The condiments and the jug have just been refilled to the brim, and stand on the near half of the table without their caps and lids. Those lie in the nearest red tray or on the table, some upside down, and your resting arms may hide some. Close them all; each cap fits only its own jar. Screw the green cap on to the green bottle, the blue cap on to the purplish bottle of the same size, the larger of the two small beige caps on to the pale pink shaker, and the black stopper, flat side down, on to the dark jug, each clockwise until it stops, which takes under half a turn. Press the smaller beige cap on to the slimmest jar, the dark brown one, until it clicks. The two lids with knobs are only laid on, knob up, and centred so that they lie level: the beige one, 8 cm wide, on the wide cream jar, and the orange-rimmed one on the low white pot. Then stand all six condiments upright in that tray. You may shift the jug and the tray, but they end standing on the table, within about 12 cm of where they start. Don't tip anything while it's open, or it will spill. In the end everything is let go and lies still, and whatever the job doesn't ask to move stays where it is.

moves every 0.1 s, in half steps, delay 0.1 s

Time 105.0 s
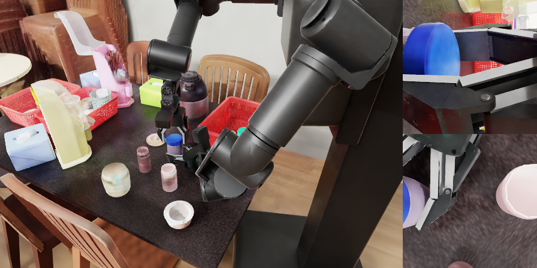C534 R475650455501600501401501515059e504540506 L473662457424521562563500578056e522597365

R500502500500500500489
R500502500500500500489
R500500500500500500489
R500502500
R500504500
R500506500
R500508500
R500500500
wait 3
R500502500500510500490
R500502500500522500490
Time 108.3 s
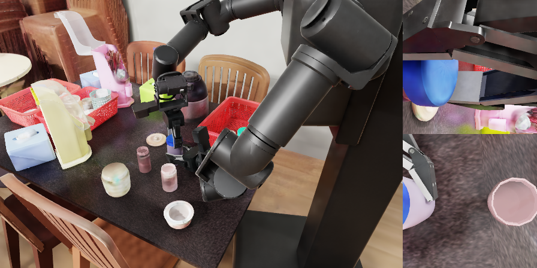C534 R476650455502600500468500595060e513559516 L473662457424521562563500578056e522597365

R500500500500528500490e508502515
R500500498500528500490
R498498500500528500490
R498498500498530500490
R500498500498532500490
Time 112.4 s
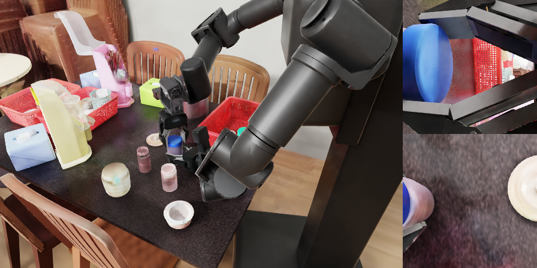C534 R477652455500600498592500540060e521572517 L473662457424521562563500578056e522597365

R502502500500536498490
R500502500500538498490
R500502500500538500490
R500500500500500500490
R500500500500500500490
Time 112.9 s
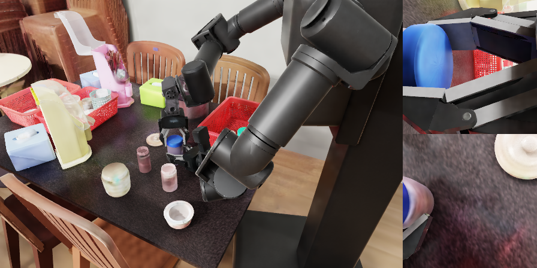C534 R477652454500600498598500518060e521575513 L473662457424521562563500578056e522597365

R500500502500508500490
hold
hold
R500500500500508500490
R500500500500516500490
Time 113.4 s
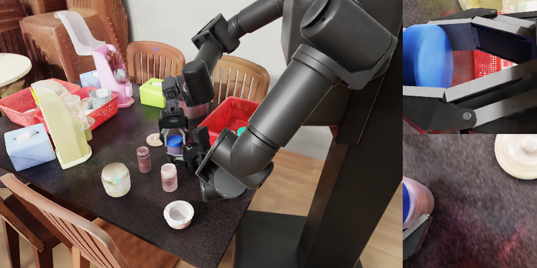C534 R477652455500600498599500513060e521575513 L474662458424521562563500577056e522597365

R500500500500500500490
R500500500500500500490
hold
hold
hold
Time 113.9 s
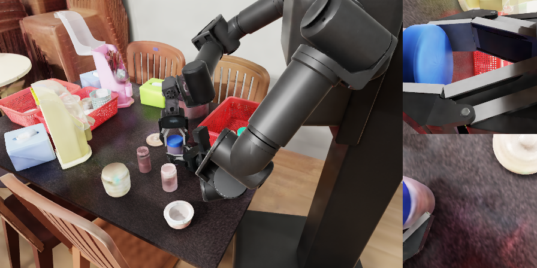C534 R477651455500600498599500510060e521576513 L474662458424521562563500577056e522597365

hold
L500500498500500500525
L500500498500500500525
L519494485500500500519
L539486474500502500505
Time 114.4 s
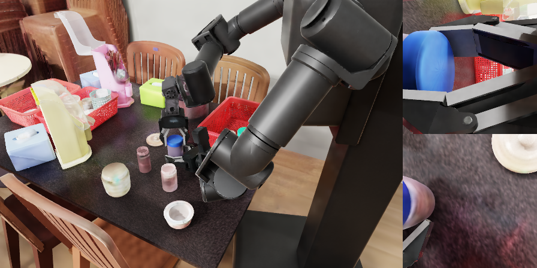C534 R477652455500600499600500510060e521575513 L474661456423521561562500578079e521596363

R500478500 L550476467500500500500
R500456500 L550462467500498500500
R495442505499496502490 L535436467499490496500
R497440513500492502490 L517416461499480494500
R503448536500484502490 L511436454501482496500
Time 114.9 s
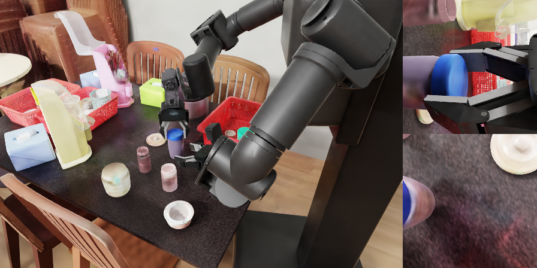C534 R478642456501600499599499512060e520570517 L482649445418523552554501584079e520592351

R504454550499476502490 L513474443501488496500
R509460562500474502490e518446574 L512496431499488496500
R505472536500484502490e509458545 L512496458500494498500
R503470538500482502490 L513506460499492496500
R510464549500474500490 L513512443499486496500
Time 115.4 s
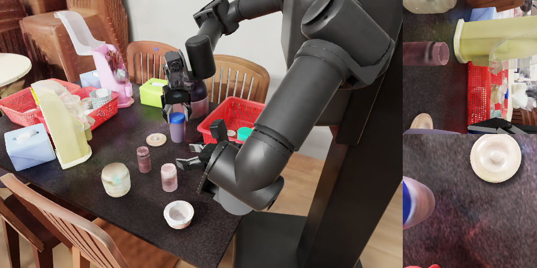C534 R480634467501600498595500531059e524561531 L483646431413525543544500590079e521588342

R509460564500476502490 L514520431499484496500
R505474536499486502490 L511512462499492496500
R507474535500484500490 L508534482497490497500e531520501
R513466544500476500490 L506556484499486496500e542538519
R511460561500474502490 L512572481499484496500
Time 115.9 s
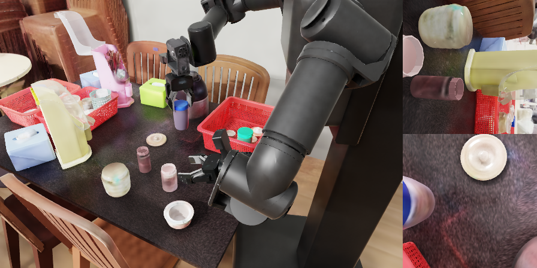C534 R483626481501600499588499548059e532553543 L485653420409528531532500595079e526590339

R526462555499472502490 L508544490500490498500
R535464551499470502490 L506514501
R532472539500476502490e548460536 L503500503
R541478531500476502490e546464530 L503500503e515504492
R556482527500470500490 L503500503e518504491
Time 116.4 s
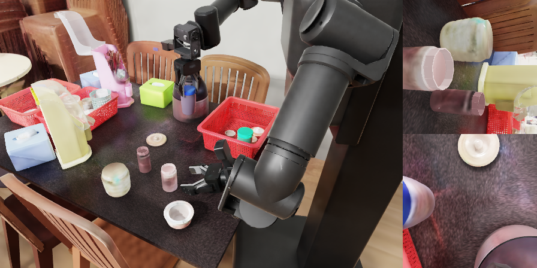C534 R491619492501600499573500568059e546544554 L485659419408529527528500596079e530594342

R551486525500474500490 L504500501
R554488520500476502490 L503498503
R564490517499474502490 L503500503
R568492516498474500490
R566494517500474500490
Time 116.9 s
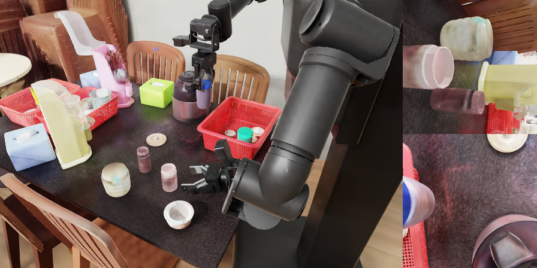C534 R505617498501600499557500582059e559539559 L486659419408529527528500596079e532594342

R568494516500472500490
R563496515500474500490 Le515502492
R561504520498474500490 Le516502490
R563514524498470500490
R555514524500476500490
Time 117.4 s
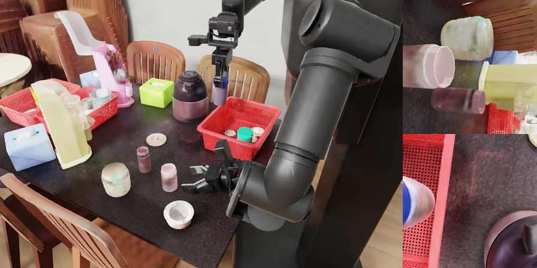C534 R522617504501600499531501595059e576535561 L486659419408529527528500596079e534595341

R551522525500476498490
R548530527500472498490
R544532530500476498490
R525518517500488500490
R517516512500492500490
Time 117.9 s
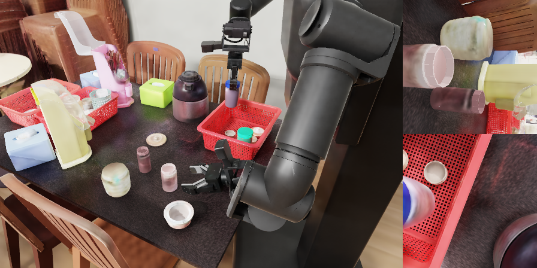C534 R532623510501600500512500599059e586533561 L486659419408529527528500596079e534595341

R517520512500488500490 Le513500493
R520520516500488498490 Le513502493
R517516512500490498490
R513514511500492498490
R512512507500494498490
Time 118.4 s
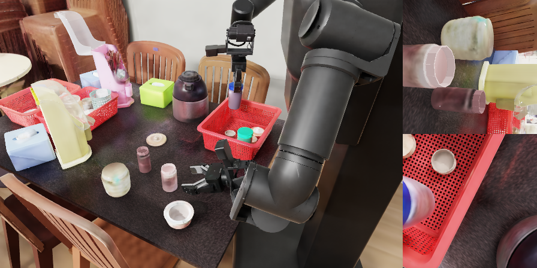C534 R536628514501600499503500600059e588533561 L486659419408529527528500596079e536595340

R510510506500494500490
R509508504
R509508504500496500490
R510508506500494500490
R507506504
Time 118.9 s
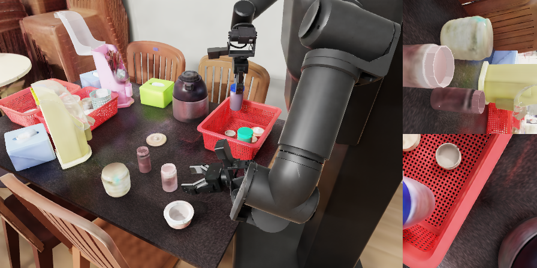C534 R538630515501600500498500600059e589533561 L486659419408529527528500596079e536595340

R504502501
hold
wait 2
R503524497 L481506505
R503546497 L460512512
R505558497 L448512515
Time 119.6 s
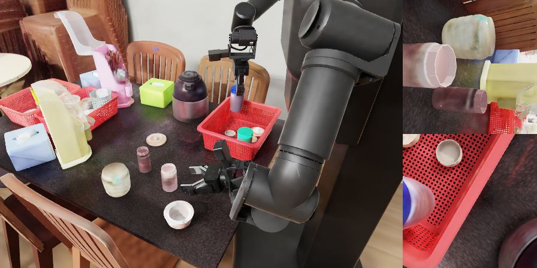C534 R538635516500600500498500600059e588534561 L483661420409530527529500596079e535596341

R506556499 L452508514
R506548499497498497490 L461508509
R503536497 L465506509
R500524500 L469506508
R501518498 L473504507
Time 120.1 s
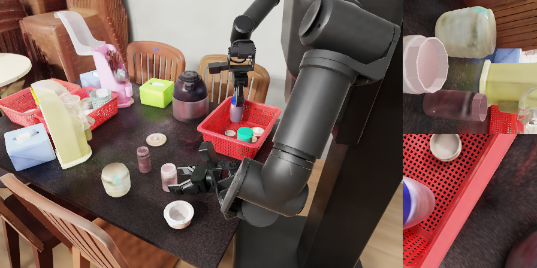C534 R538645516502600499497501600059e582537561 L474663422408530527529500596079e533597346

R501516498 L477504506
R501512498 L481502505
R500508498 L486500503
R500508498 L492498502500500500460
R500510498 L494498501500500500460
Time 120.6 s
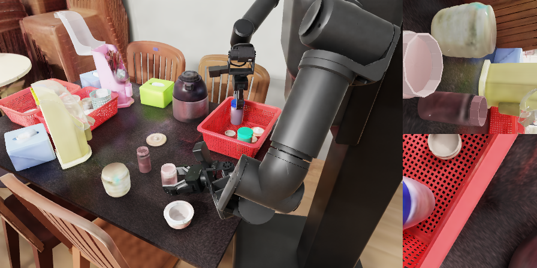C534 R539648516502600499497501600059e581538561 L470664423408530527529500596069e532597348

R500512500 L496498501500500500469
R500514498 L496498499500500500488
R500508498 L496498499500500500488
R500504498500500500514 L498498500500500502488
R498502499500500500513
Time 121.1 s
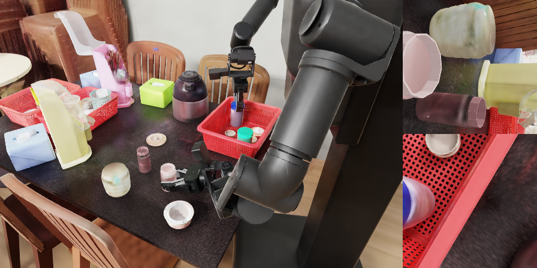C534 R539650516502600499497501600061e579539561 L470664423408529527529500596050e532597348

R500502498500500500510
hold
hold
hold
R500474500
R500448500
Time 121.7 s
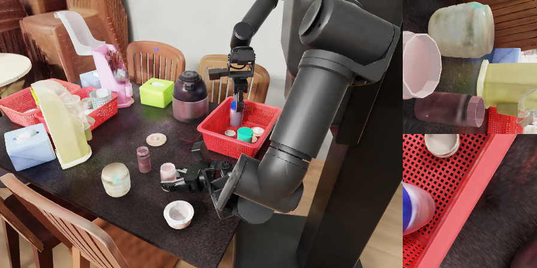C534 R540649515503600499497501600071e580539561 L470664423408529527529500596050e532597348

R502456473500494502500 L506498509
R511476446501490504500 L510494516
R518488446498492500500 L510494516
R522500447498494499500 L513496521500504498490
R522510439498494500500 L519498528500506498490
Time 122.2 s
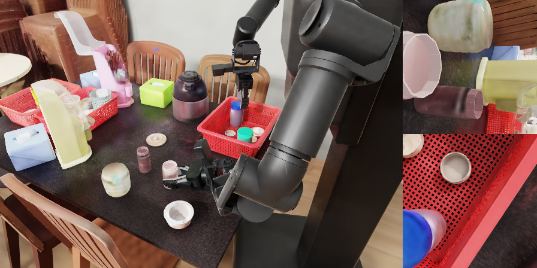C534 R541643506501600500492500600071e579540561 L472663426409529528529500596050e532598349

R530514429498492499500 L521496536500508500490
R530522431500490498500 L522496538500510502490
R529528433498490499500 L524498541500510500490
R529530435498492499500 L524500541500510500490
R522546456500492498500 L525498543500510500490
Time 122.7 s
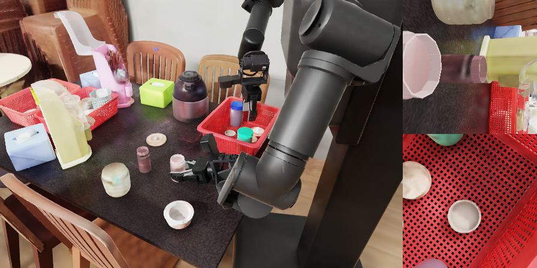C534 R547648491501600500486501599071e569547559 L477663435411529534536500593050e532599351

R516556473500490498500 L524500537500510500490
R509554485500492498500 L520498532500510500490
R507544488 L514500525500508500490
R503524495 L506498517
R504508499e489502497 L508500517
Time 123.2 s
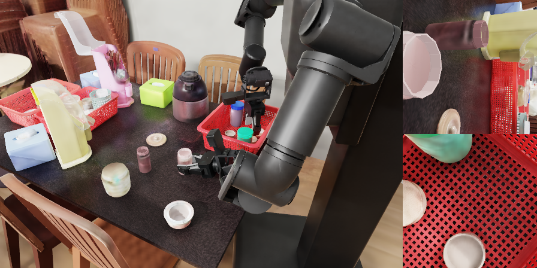C534 R549659485502600499480501598071e560557555 L483663443413529540542500591050e532600355

Re489498498 L511502518500504500490
L513502519
L510504514498504500490
L507502511
L506504507
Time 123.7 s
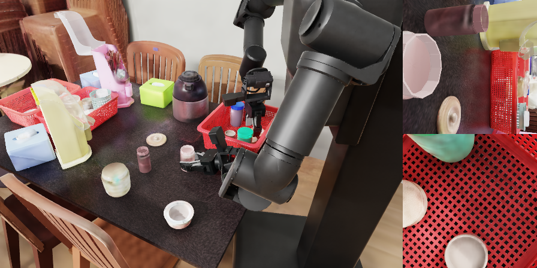C534 R550660485502600499480501598071e559557555 L485663447414529543545500589050e532601357

L506504509
L506506509
L506506509
L506504509
L503502505
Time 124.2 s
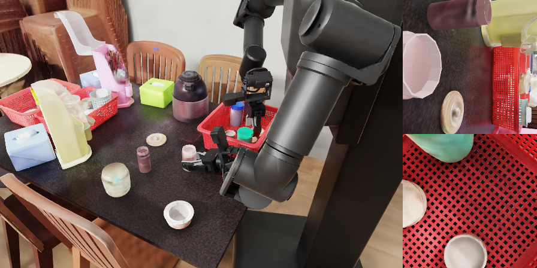C534 R550660485502600499480501598071e558557555 L486664449415529543545500589050e533601359

hold
hold
hold
R500518500
R498532500500498502500
R500536502
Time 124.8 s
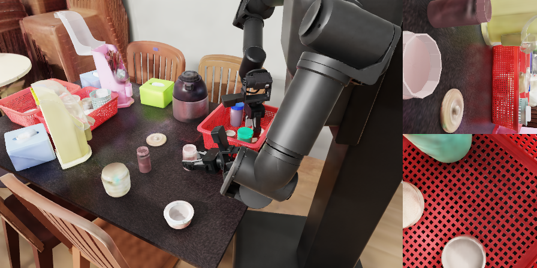C534 R549663485501600499480501598071e558558554 L487664449415529543545500589050e533602359

R504522501
R502518501
R500518500
R500518502
R502516501
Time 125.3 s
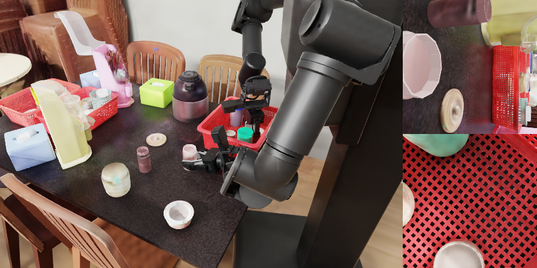C534 R549668485501600499479501598071e556561553 L487664449415529543545500589050e533602359

R502514501
R502512501
R502514501
R502510501
R502506501502500500467
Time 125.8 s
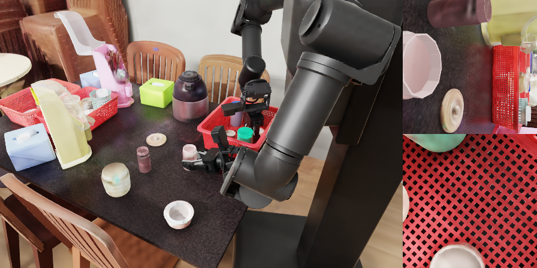C534 R549671485501600499479501598071e555562552 L487664449415529543545500589050e533602359

R500504500502500500467
R500502500500500500477
R500500502500500500488
R500500502500500500488
R500500502500500500488
